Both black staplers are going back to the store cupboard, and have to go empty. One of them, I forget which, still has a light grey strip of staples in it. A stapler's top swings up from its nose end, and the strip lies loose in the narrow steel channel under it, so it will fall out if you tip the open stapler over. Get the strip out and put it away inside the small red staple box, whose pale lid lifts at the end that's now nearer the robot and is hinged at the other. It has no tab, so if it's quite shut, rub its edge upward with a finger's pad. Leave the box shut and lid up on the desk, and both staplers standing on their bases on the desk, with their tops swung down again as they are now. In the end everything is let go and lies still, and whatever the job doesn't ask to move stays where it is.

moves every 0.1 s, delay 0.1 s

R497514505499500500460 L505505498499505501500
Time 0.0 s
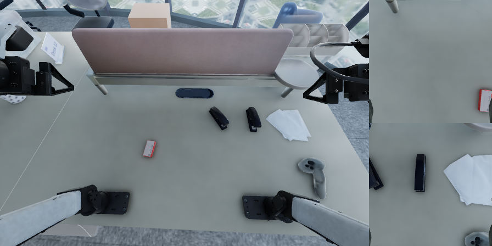C563 R587564301500589545600500499098 L413560306502587548600499498098

R494527510498501500460 L510510496498509502500
R494528510498501500482 L512510496498511503500
R493528510498502500500 L514508495499514504500
R493529513499503500500 L515507495500515505500
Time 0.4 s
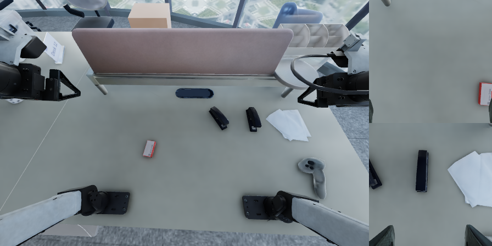C563 R585574304499591542600500500059 L416565305505590543600499490098

R492535514498503500500 L517508494500517505500
R495526510498504500500 L512503496502514504500
R495528510497504500500 L512503496502514504500
R494530514498504500500 L514505495501515504500
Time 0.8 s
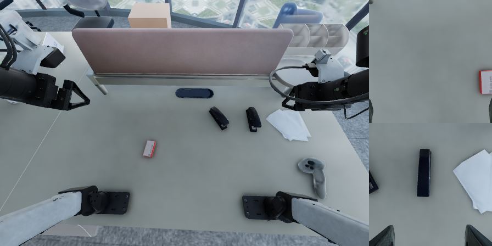C563 R583584308500592540600500499059 L420569303508592539597502477098

R492538515497503500500 L517508494500517505500
R494529510497503501500 L512505496501514504500
R494529510497503500500 L512505496502514504500
R494530514499503500500 L513506496502515504500
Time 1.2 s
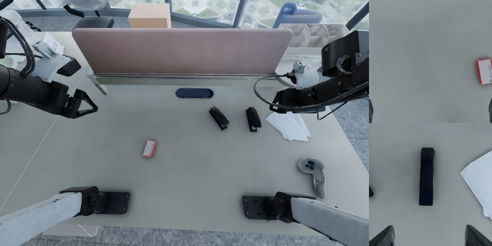C563 R581595312500593536600500498059 L424573301510593535593503464098

R492538515497503500500 L516508494501517505500
R494529509497503500500 L511504496502513504500
R497514505499503500500 L514507495501516505500
R499502503 L518511494500520505500
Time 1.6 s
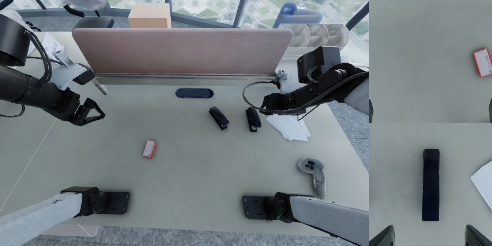C563 R579605315501594533600500497059 L429577300512595530587505451098

R500499503 L523516492498525506500
R499499503 L523518492498526506500
R499499503 L524520493498526507500
R499499503 L524522493497526507500
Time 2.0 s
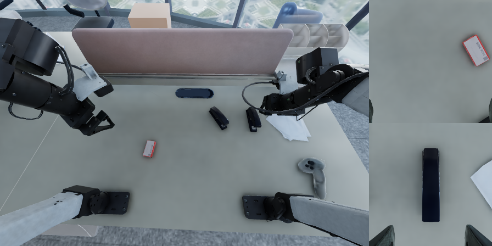C563 R579605315501594534600500496059 L437584296513597522572506431098

L523523493497526507500
L523523494496526507500
L523522494496527506500
L524523494496527506500
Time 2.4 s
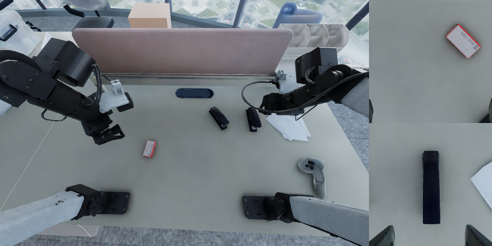C563 R579605316501594534600500495059 L445592293511599513551505414098

L523523493496527506500
L523524493496526506500
L521525494496526506500
L520526494496526506500
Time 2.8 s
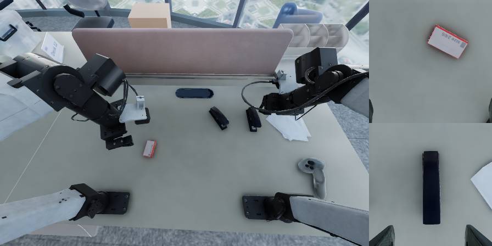C563 R579605316501594534600500495059 L452600290507600504526502403098

L513518497498519504500
L509518498498518503500
L507518499498517503500
L507520498497518503500
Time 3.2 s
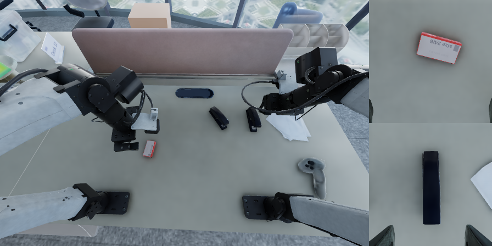C563 R579605316501594534600500495059 L456606289503600499508499400098

L505514498498513502500
L503511500499512502500
L503510501499511501500
L502512501499511502500
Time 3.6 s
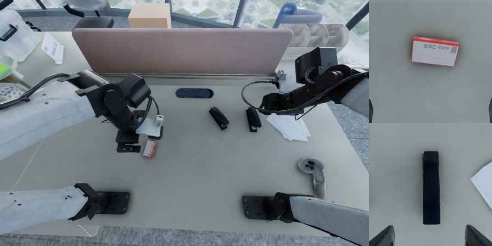C563 R579605316501594534600500495059 L457610288500600497497497400098

L502512500498510502500
L502510500499510501500
L502510500499510501500
L502510500499510501500
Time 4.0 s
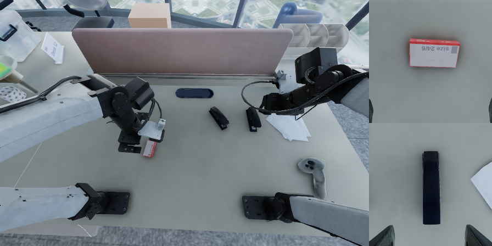C563 R579605316501594534600500495059 L457614288498600495490495401098

L502507500499508501500
L502505500499505500500
L502502501500504500500
L502502500500503499500
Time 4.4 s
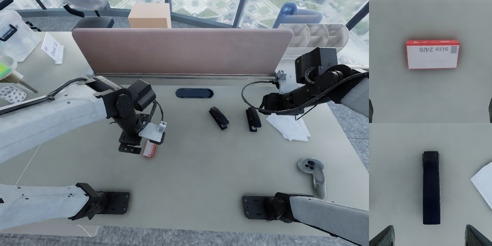C563 R579605316501594534600500495059 L457615288497600494486494401098

L502502501500503499500
L502502500
L502501500
L502501500
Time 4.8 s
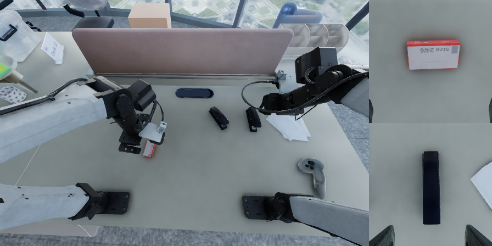C563 R579605316501594534600500495059 L457615288497600494484494401098

hold
hold
hold
hold
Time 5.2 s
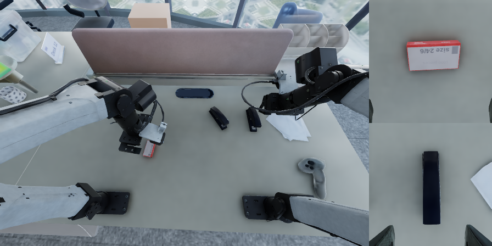C563 R579605316501594534600500495059 L457615288497600494483494402098

R501510496500500500505 L504514498
R501521493500500500505 L507529496
R501521491 L505529492
R501527491 L502530492498497501500
R502529493 L501528496499496500500
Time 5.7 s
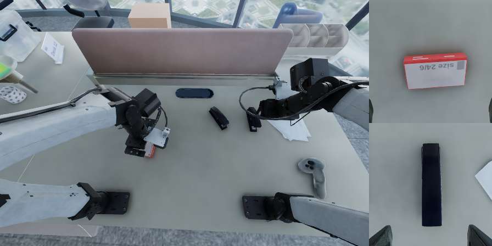C563 R579612314501594535600500495063 L459625288498600496481495402098

R502530492 L500527496498496501500
R502527493 L499522497498496501500
R502523497 L500516500499497500500
R502521497 L500513501499497500500
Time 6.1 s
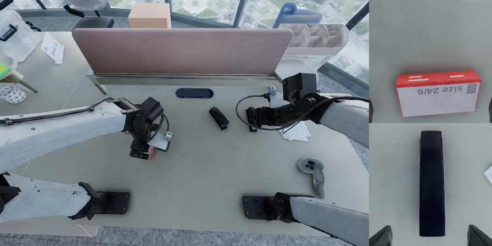C563 R579621313502593537600500496063 L459633287497600495482495402098

R502520497497500500500 L500511501499497500500
R501519497496499500500 L499506500499497500500
R501518497496500500500 L498502499499497500500
R502517498497500501500
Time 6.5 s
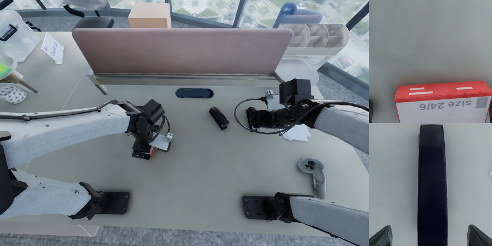C563 R579625313502593537600500496063 L460636288497600495482494402098

R502517498497500501500
R501517497496500501500
R501516497496500500500
R501512497497500500500
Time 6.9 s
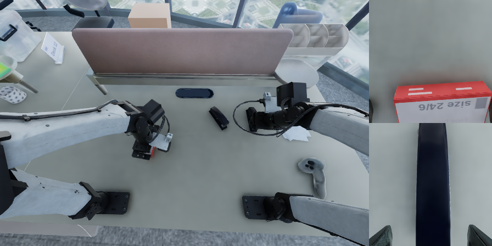C563 R579628313501593536600500496063 L460636287497600494483494402098

R501509498
R502508498
R502507498
R502507498
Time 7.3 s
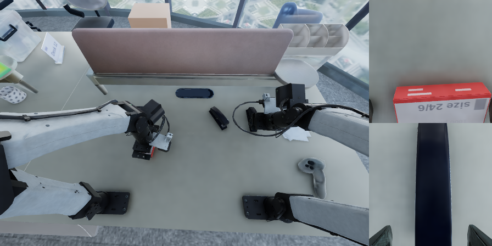C563 R579628312501593536600500496063 L460636287497600494484494402098

R501506498
R501504499
R501502499
hold
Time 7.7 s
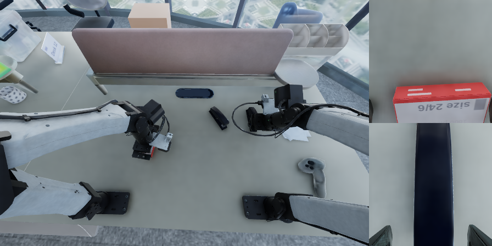C563 R579630312501594534600500497063 L460636287497600494484494402098

hold
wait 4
R500500500500500500460 L500500503
R500500501500500500460 L500500505
R500500501500500500460 L500501507
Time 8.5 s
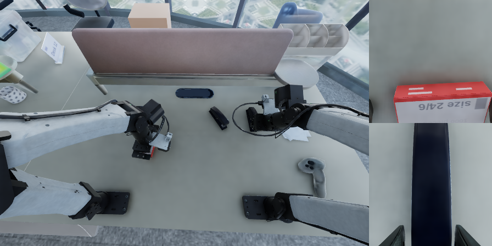C563 R579630312502594534600500496028 L459636288497600494485494401098

R500500500500500500472 L501501509
R500500500500500500472 L502500511500500500500
R500500500500500500472 L502500512
R500489499496500501490 L503498513
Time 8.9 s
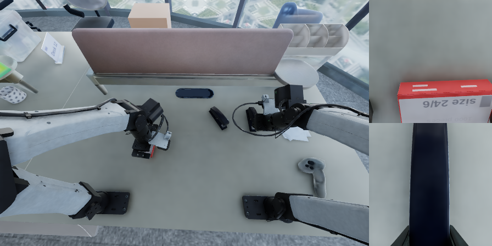C563 R579630312502594534600500496028 L459636289498600493487493401098

R500478497491500501490 L503496512
R500466499487500501490 L503494512
R499460505487500501490 L504493512
R500455511489500500490 L505491513502502500500
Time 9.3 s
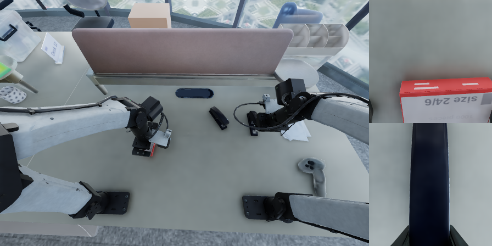C563 R579625306501599513600500496028 L459635290497600492487492401098

R500453514490500500490 L505491513503502500500
R500455512489500500490 L504491513503502500500
R499458510489500500490 L504491513502502500500
R499470511496500500490 L504490514502502500500
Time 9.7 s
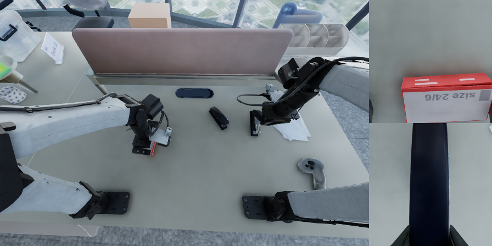C563 R579612306500600492600500496028 L459634291497600492487492401098

R499481512 L504490514503502500500
R499488508503500500490 L504491513503502500500
R499489506 L504491513503503500500
R499490506 L503485515503503500500
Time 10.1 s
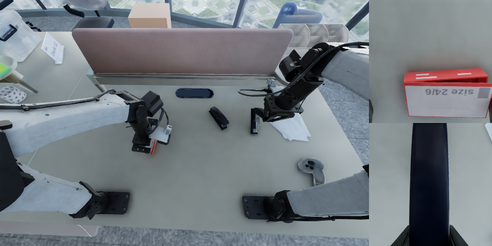C563 R579610307500600491600500496028 L459632293497600492488492401098

R499492506503500500490 L503481515503502500500
R499495503 L504480514504499498476
R499497501 L504481511505497497476
R499497500 L504482506508491494488
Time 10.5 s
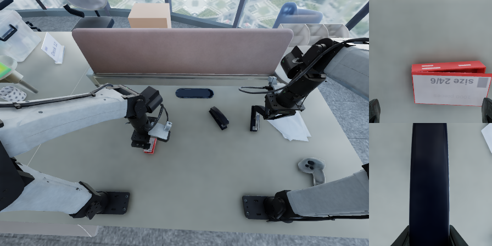C563 R579608308500600493600500496028 L459629294497600492488491401075

R499498500 L505481503511485491500
L503482498512480489500
L501487493509477489500
L501489491508476489500
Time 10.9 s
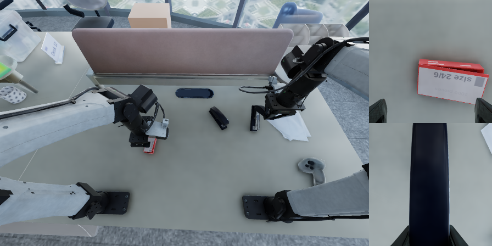C563 R579608308500600493600500496028 L459624293507600503504503400074

L501489491508476489500
L502488492509475488500
L502489492509475488500
L503490490509475488500
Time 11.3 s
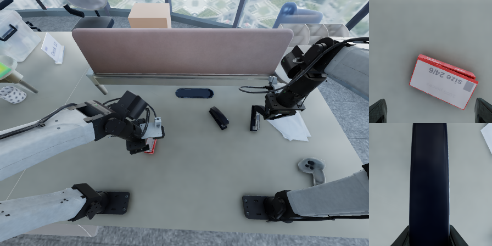C563 R579608308500600493600500496028 L458622291516597516529511405074

L503491489508476489500
L502492490508476490500
L500493492509475490500
L498495492510474490500
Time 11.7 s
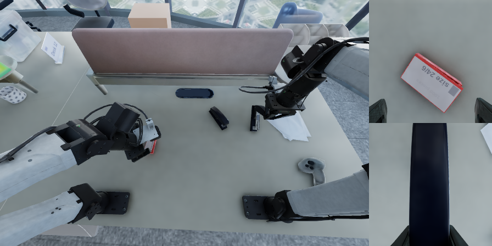C563 R579608308500600493600500496028 L459621286523593528551513415074

L497496492510474490500
L496497493510473491500
L496498495510472491500
L495498496510472490500
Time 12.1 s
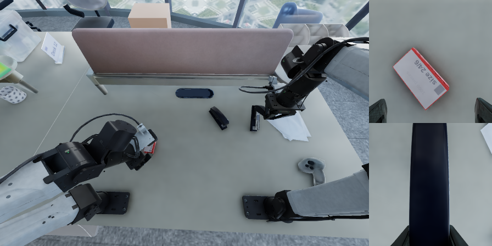C563 R579608308500600493600500496028 L459621281525588541570513430074

L494498497511471490500
L493498498512471490500
L493498499512470489500
L493496503510476492500
